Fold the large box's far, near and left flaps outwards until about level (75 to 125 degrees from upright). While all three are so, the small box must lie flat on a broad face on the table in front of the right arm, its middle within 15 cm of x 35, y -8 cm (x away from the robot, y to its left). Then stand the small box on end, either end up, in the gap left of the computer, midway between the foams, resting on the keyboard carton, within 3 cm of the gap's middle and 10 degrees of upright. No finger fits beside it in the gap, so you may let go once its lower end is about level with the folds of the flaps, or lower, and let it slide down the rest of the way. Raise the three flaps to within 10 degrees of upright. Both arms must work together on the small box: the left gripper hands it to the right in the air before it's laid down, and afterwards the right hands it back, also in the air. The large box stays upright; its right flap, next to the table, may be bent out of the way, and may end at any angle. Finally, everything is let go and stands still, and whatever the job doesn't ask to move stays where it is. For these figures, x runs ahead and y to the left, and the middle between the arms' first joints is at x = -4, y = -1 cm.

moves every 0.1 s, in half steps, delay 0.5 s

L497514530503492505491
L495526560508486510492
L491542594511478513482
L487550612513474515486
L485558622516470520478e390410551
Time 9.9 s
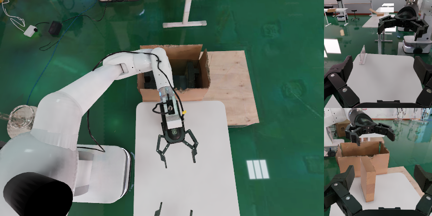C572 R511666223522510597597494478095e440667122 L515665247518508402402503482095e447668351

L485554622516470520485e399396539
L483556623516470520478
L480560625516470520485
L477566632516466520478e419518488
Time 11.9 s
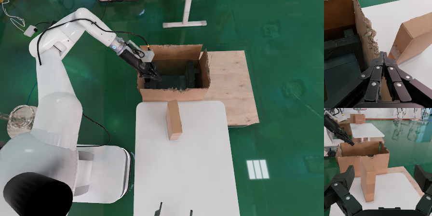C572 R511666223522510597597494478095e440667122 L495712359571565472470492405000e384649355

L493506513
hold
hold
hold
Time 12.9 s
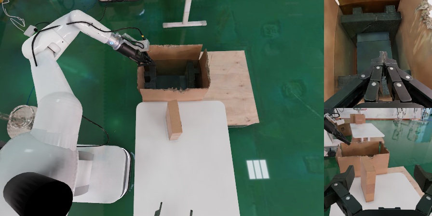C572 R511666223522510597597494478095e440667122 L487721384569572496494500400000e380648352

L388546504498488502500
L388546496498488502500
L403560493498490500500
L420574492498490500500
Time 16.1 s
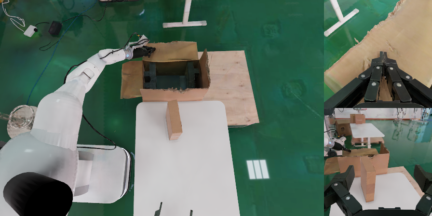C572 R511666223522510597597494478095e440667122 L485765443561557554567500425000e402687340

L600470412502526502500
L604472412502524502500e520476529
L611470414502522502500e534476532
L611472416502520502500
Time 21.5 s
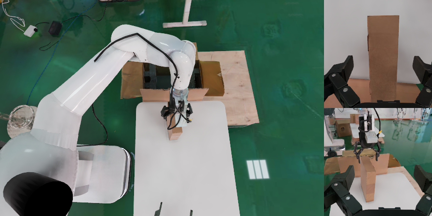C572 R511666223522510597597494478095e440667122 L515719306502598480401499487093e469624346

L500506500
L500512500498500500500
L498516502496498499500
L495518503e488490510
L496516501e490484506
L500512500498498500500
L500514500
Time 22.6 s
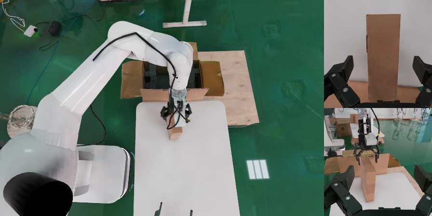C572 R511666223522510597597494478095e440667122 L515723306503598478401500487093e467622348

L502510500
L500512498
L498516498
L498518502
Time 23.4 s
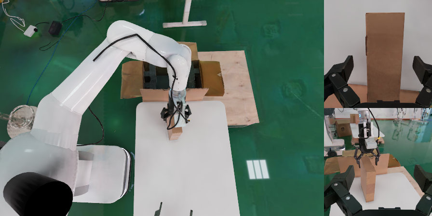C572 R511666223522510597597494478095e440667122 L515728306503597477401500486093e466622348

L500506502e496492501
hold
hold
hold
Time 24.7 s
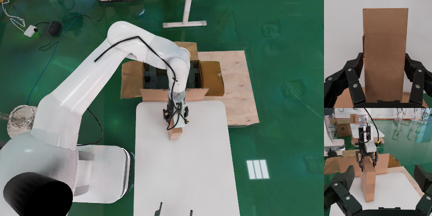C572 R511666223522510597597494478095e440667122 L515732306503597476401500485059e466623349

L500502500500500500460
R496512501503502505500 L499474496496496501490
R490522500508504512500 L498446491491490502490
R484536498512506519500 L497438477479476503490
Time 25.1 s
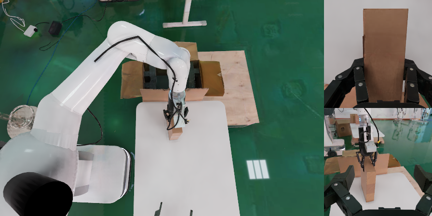C572 R511666223522510597597494478095e440667122 L515732306503597476401500486047e466623349

R482542498516508522500 L496446464468466505490
R475554501518510529500 L492460461463462508490
R473560500520510531500 L493466457461460508490
R471562502522510531500 L494480456459458509490
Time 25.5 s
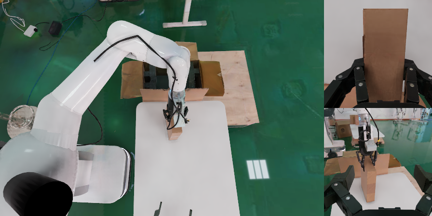C572 R510668223523509597597497477095e438668122 L514729306503597475401499484046e465623349

R475560501521512533500 L496488454459460509490
R475562503521514533500e438520511 L496500454459462509490
R473560502522514531500 L496504454457462509490
R470560506521514533500 L495510456457462511490
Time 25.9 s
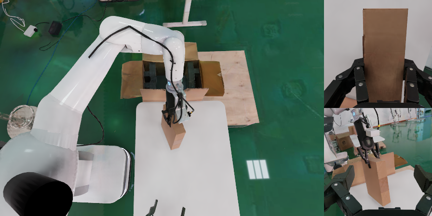C572 R506677223527502596595517473095e428673122 L513719298507590456408488462046e458624354

R474560505519514533500 L497512456456460513490
R472558506519514533500 L497516456456462513490
R474560505519516533500 L497520460456462515490
R472560506519516533500 L497524460455462517490
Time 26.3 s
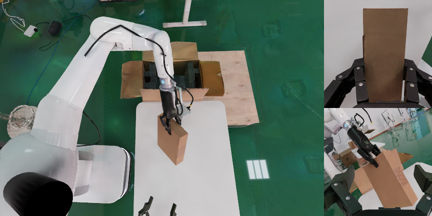C572 R500690223536495593585542469095e416679125 L513718288517574435423469445046e446631360

R474560506519516533500 L495526460455462517490
R474560506522516531500 L495526458455462517490
R474560506522516531500 L495524456453462516490
R473556510522516531500 L494522456454462514490
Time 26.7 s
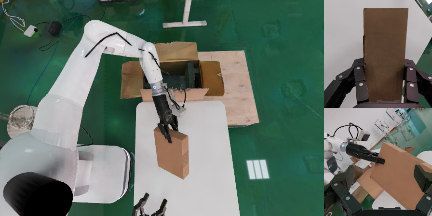C572 R495702224547492588569565469095e404683130 L512721279531553421440446440046e437638363

R475554511522516531500 L494522456454462514490
R477556509522518531500 L494520456456462515490
R480554508522518531500 L494518454456460513490
R481552510522518530500 L492516455456458513490
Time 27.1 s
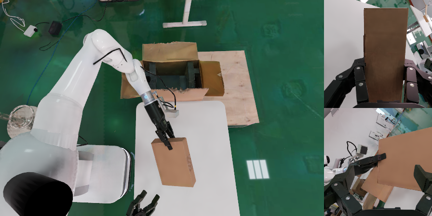C572 R489714226558492581549583473095e393687137 L512726271548532419461424447046e435649362

R485550511521516527500 L490516455456460513490
R487542511519514525500 L488516461461462512490
R492532510518514522500 L490516463463462510490
R494526509515512518500 L492510472470470508490
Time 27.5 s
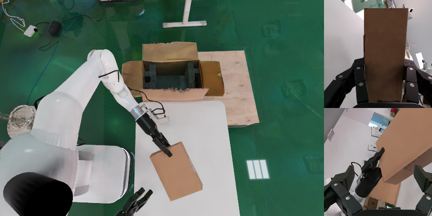C572 R485725228569494572527595482095e385690146 L511732263567514427481409464046e431669354

R494522507510508512500 L495506478478478505490
R498512502505504505500 L499498494490488500490
R498504500 L500494498
L503492503
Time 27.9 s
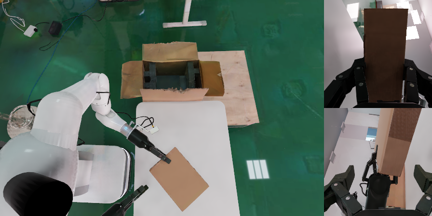C572 R482734230577498564507600494095e379692155 L509737255584503447496401488046e420690339

L502492502
L502492502e491498502
L502492502
hold
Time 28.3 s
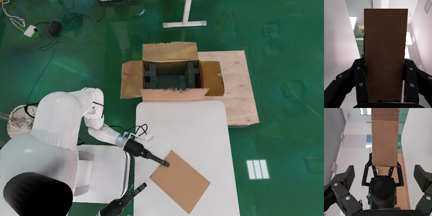C572 R481738231580500560500600499095e376693159 L507739251590501457501400500046e413699327

hold
hold
hold
R522502513
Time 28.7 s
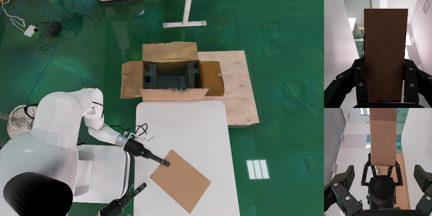C572 R481738230580500560500600500095e376693159 L508738251591500458500400500046e413699327

R543502526
R556502535
R555504539
R549502536
R542502532
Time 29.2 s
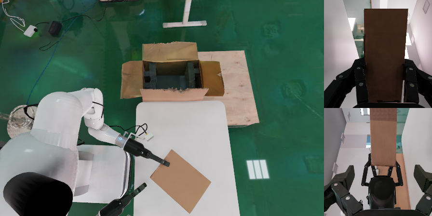C572 R482738231580500560500600500095e377693160 L508738251591500458500400500046e412699327

R522504519500500500460
R507504508500500500460
R498506502500500502460
R498502502500500500460
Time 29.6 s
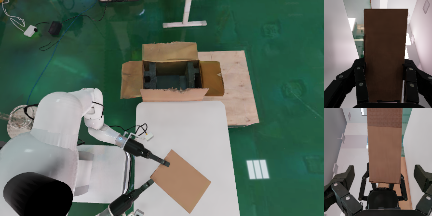C572 R492737237580500560500600500095e381697162 L508738251591500458500400500046e412699327

R498504500500500500460
R498502502500500500460e504498493
R500500502498500500460e502498490
R500500502500500500460
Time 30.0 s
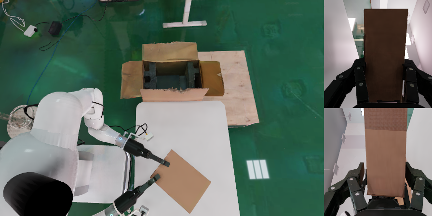C572 R497737241580499559500600501060e384699164 L508738251591500458500400500046e412699327

R498500500500500500460
hold
hold
hold
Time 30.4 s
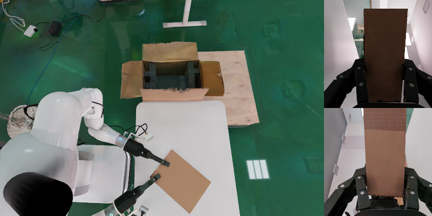C572 R497738241581500559500600501048e384699164 L508738251591500458500400500045e412699327

hold
L500500500500500500539
L500500500500500500539
L502500500500500500534
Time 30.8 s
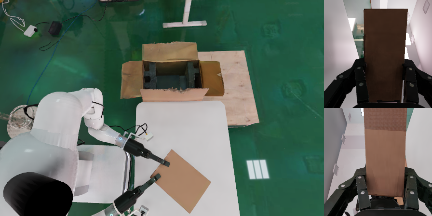C572 R497738241581500559500600501047e384699164 L508738251591500458500400500045e412699327

L502502502500500502515
hold
L500506502
hold
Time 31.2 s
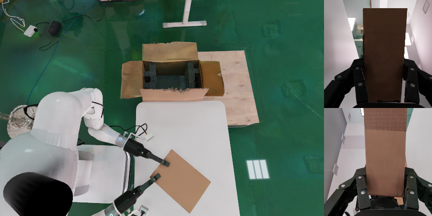C572 R496738241581500559500600501047e384699163 L507738251591499458500400500058e412699327

hold
L468502513500500500506
L436500529500500500506
L416502537507502495510
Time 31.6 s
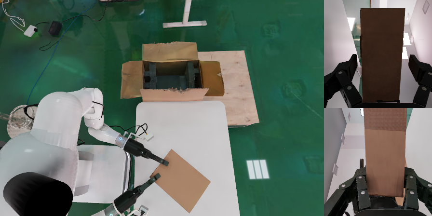C572 R496738241580500559500600500046e384699163 L508737251591499458500400501083e412699327

L418498537514502491507
R474516486493498505490 L450494524533506479500e458488503
R449530472488496510490 L479492510550510468500e475492503
R421552458480494514490 L492494508565512455500
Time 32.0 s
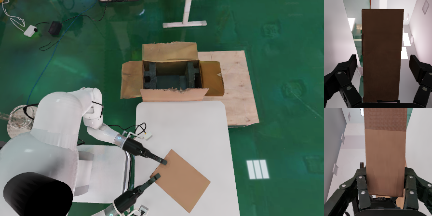C572 R496738241580500559500600500045e384698163 L504737253591499458500400501086e410698327

R410556451478494516490 L488492506575516449500
R405558450478494518490 L495484505576516445500
R405558450478492518490e467438447 L494486507578514446500e506480530
R407558448476492517490e474440451 L495488505576514443500e500482527
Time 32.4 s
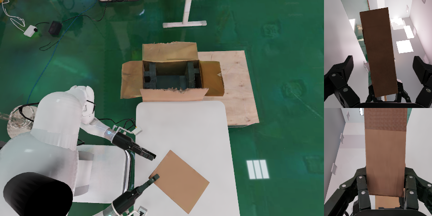C572 R493739239580503560498600498045e381696161 L492737258589497455488402483093e403696329

R409560449476492517490 L491492504574514443500
R432554464484496515490 L493494503573512440500
R455552473490498510490 L498490500569512438500
R476536487495500505514 L500490498566514433500
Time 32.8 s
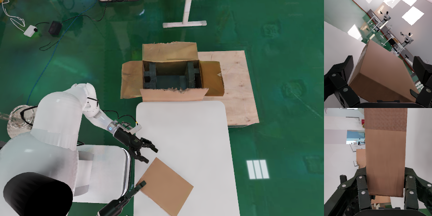C572 R475749229576520562488598482045e372685152 L490735259582493443452436440093e405695331

R489522493498500502511 L500490498565514430500
R498520498500500500520 L503486495561514428500
R495534495500500502512 L502488492559514427500
R496536499500500502519 L504486491558516425500e525494510
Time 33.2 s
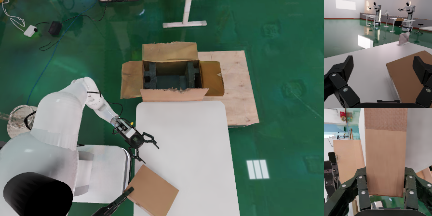C572 R460760221571536561480593469045e368676145 L488733260573494432432502427093e407692336

R498536502500500502513 L504488491557516427500
R499536504502500500517 L506490493549512437500
R501536504502500500511 L503494495542512448500
R503532507500500502514 L502496498531508462500
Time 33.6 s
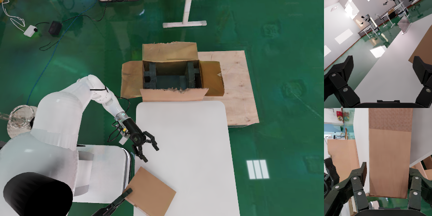C572 R458765219570538560479592467061e369678146 L488732259562493422445567450093e412691338

R502528509500500502509 L502498500522506474500
R501526506500500502507 L498500498511504488500
R499524504
R499514504
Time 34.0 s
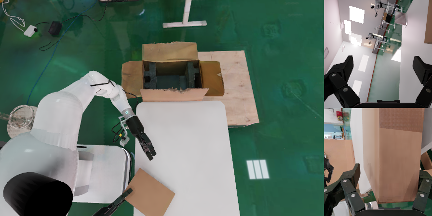C572 R458772219570537560479592467081e372683149 L489730257551497414484598487093e417688342

R498510502
R496508501
R496508501
R496508501
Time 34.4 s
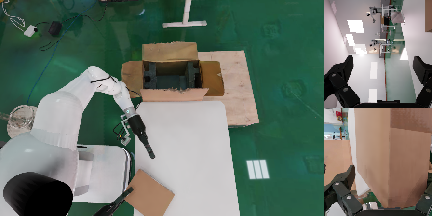C572 R459776220571538560479592467093e375687152 L489730256548500412499600500093e418685345

R496508501
R496506499
R498504500
hold
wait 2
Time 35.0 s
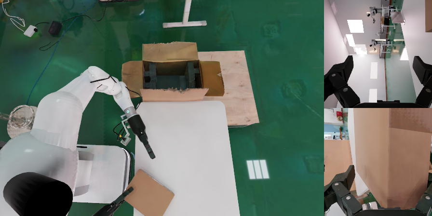C572 R459777220570537560479592467094e376688153 L489729256548500412499600500093e418685345

hold
R493494492500500500495
R489486485500500500495
R489474485500500500487
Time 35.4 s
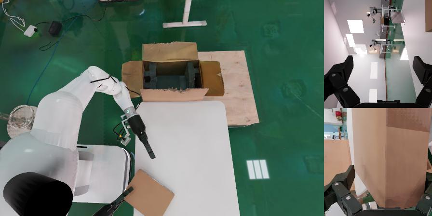C572 R459778220570538560478592467094e375688152 L489729256548500412500600500093e418685345

R494468488500500500489
R497462493500500500483
R499458494500500500488
R500456498500502498481
R500460498500502500487
R502466502500500500481
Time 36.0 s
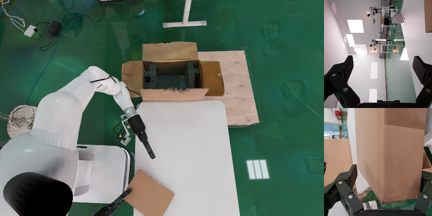C572 R457774218570538561478592467085e373685150 L489729256548500412500600500093e418685345

R503470503500500500488
R504482501500500500460
R502492498500500498460
R503496497500500498460
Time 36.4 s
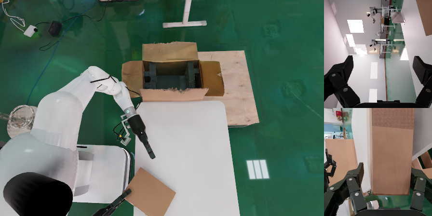C572 R457766218570538560478592467064e369679146 L489729256548500412500600500093e418685345

R504494499500500498460
R504494501500500498460
R504494501500500498460
R527470506505500495490
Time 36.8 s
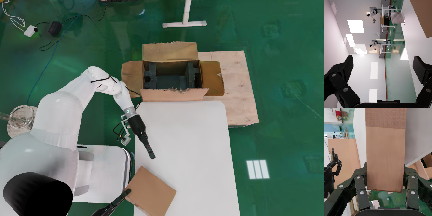C572 R456762219570538561478592467049e367675144 L489729256548500412500600500093e418685345

R551446511510498490490
R580434510517496487490
R592434508521494486490
R598428510522492484490
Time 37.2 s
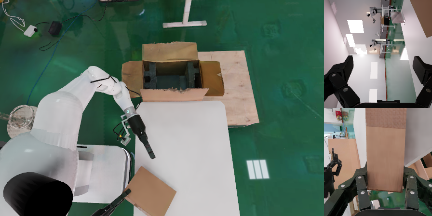C572 R456762219570538561478592467047e368675144 L489729256548500412500600500093e418685345

R593428517523490487490
R586424529523486487490
R579420540521482486490
R554432545517480487490
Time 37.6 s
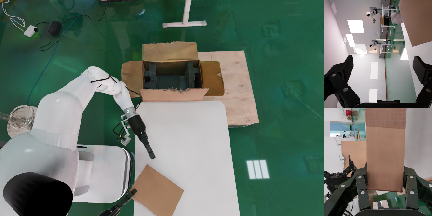C572 R468752220571528565484596476047e374677141 L489729256548500412500600500093e418685345

R534446542515480489490
R512474527507488495490
R506488510
R498498502
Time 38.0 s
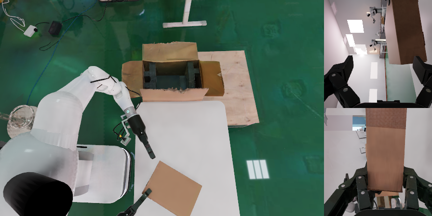C572 R487738225567510574494599492047e389685137 L489729256548500412500600500093e418685345

hold
hold
hold
hold
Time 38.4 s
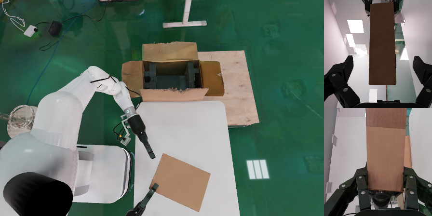C572 R494729231559501580500600500046e401689136 L489729256548500412500600500093e418685345

L519500480
L536500457
L544498442
L541500437498502502500
L536500440
L529498443
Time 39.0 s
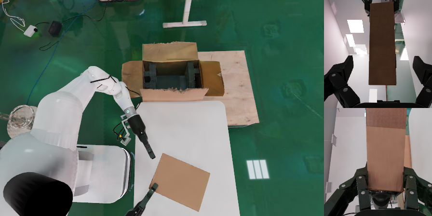C572 R493729231559501581499600499046e401689136 L490730256548501412500600500093e418685345

L514500466500500500460
L503500488500500500460
L498502500500500500460
L498502500500500500460
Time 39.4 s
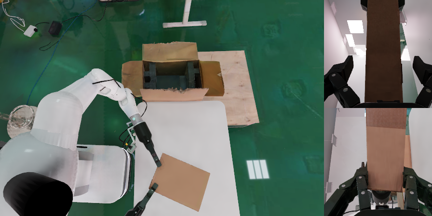C572 R493729231559501581499600499046e401689136 L498729245548500412500600500093e421687343

L498500500498500502460
L498500500498500502460
L498498498500500500460
L500498498500500500460
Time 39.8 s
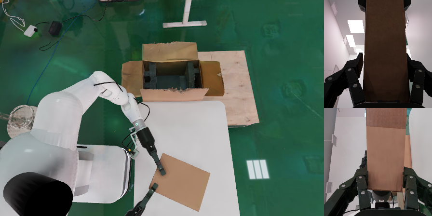C572 R493729231559501581499600500046e401689136 L501729240548500412500600500059e423689341

L500500500500500500460
hold
hold
hold
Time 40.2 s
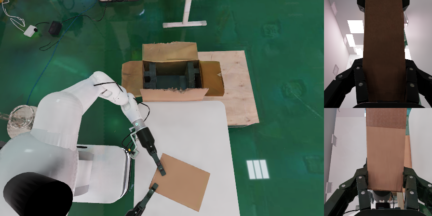C572 R493729231559501581499600500046e401689136 L501729240548500412500600500046e423689341

hold
R500502500500500500539
R500502500500500500539
R502500500500500500534
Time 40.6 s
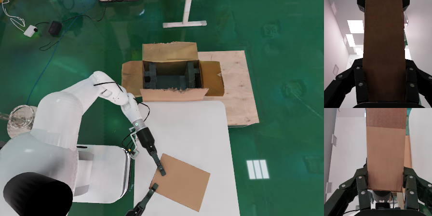C572 R493729231559501581499600500046e401689136 L501729240548500412500600500046e423689341

R502502498500500500515
hold
hold
hold
hold
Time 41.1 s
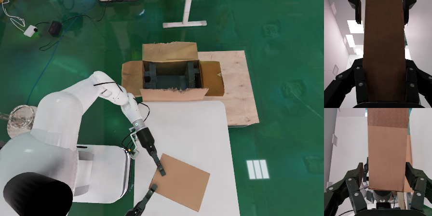C572 R493728231559500581500600500075e401689136 L501730239548500412499600500046e423689341

R486496480
R470494460
R460494442500502500509
R455490435500502500509
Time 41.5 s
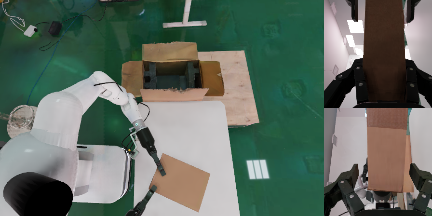C572 R493729231559500581500600500083e401689136 L501730239548500412499600500046e423689341

R460490442500500500509 L507486532498494502490
R466492449498500500505 L516474565495490503490
R482496471 L526460602494484507490
R494500488 L533454620494480507490
L533452628494478507490
